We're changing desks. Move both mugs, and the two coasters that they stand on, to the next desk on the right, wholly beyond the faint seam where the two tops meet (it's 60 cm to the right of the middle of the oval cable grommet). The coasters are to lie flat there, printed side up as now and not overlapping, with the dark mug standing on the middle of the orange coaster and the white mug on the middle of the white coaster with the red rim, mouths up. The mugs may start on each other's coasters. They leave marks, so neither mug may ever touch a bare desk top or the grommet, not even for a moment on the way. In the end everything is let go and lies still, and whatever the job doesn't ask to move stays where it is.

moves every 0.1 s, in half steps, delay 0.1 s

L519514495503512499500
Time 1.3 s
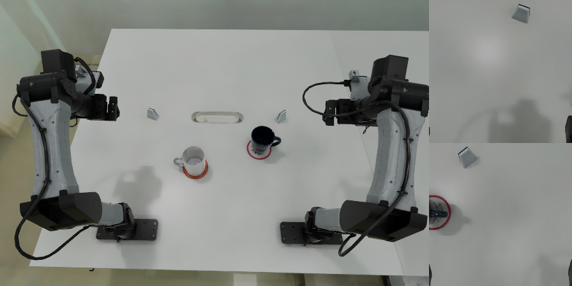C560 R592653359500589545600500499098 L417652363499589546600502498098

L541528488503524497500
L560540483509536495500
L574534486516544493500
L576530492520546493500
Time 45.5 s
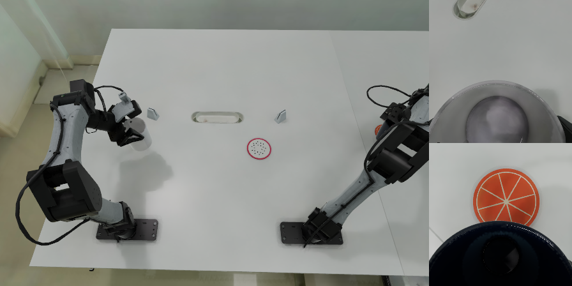C560 R670697382529591530573499431086 L437678364558576530548498412080

R517470494505504493500
R517470494505504493500
R515470495505504493500
R512472498504502495500
R506474502504502495500
R501480503
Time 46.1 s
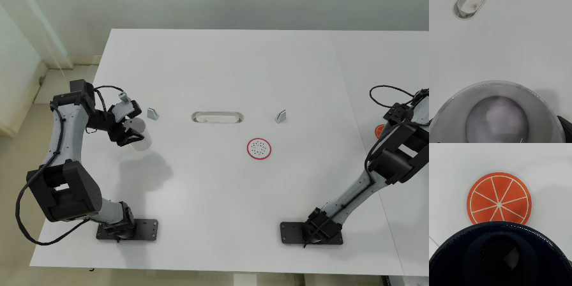C560 R672696381531590530572499430086 L437678364558576530548498412080

R498488499
R496490500
R496490499
R496490499
R496492499
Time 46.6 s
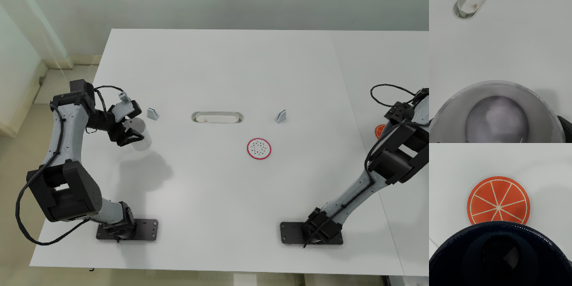C560 R672695382532590531571499430086 L437678364558576530548498412080

R496494499
hold
R498506499
R498508499
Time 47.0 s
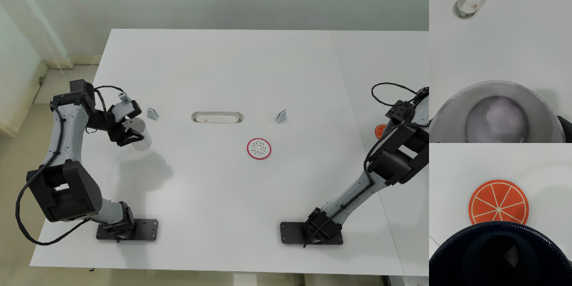C560 R672693382533589532571499430086 L437678364558576530548498412080

R498508499
R499508497
R499508497
R498508499
R498508499
R498506499
R501506498
R500504500
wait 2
R514508514
R526514526
R541520542
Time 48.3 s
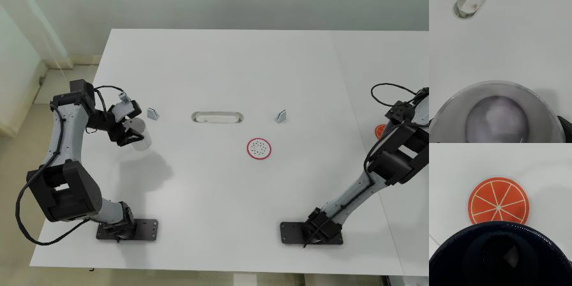C560 R672693382532589531571499430086 L437678364558576530548498412080

R551530555
R548540551
R540542541
R528534528
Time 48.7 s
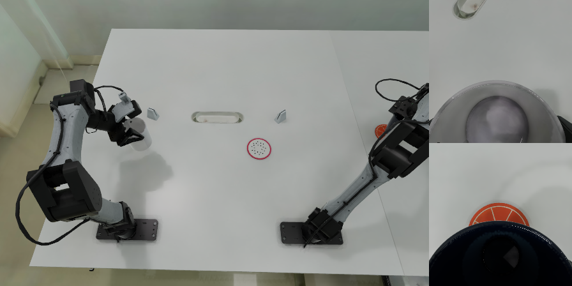C560 R680696389534589532571499430086 L437678364558576530548498412080

R517534517
R511534511
R510536508
R510534508
